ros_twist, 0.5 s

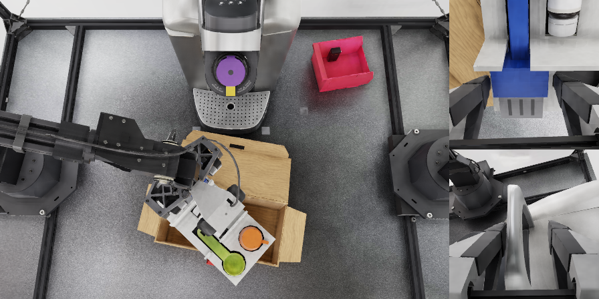R 274 -10 404, -6 94 -33, 97 -2 -25, 33. L -43 81 141, 4 -5 -100, -75 65 -6, 54. Camera -165 1 815, 27 2 -96, 1 -100 -2

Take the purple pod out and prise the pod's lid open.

right_twist: {linear: {x: 0.000, y: 0.000, z: 0.000}, angular: {x: 0.00, y: 0.00, z: 0.00}}
right_gripper: {position: 0.033}
left_twist: {linear: {x: 0.020, y: -0.019, z: 0.091}, angular: {x: -0.08, y: -0.20, z: 0.45}}
left_gripper: {position: 0.045}
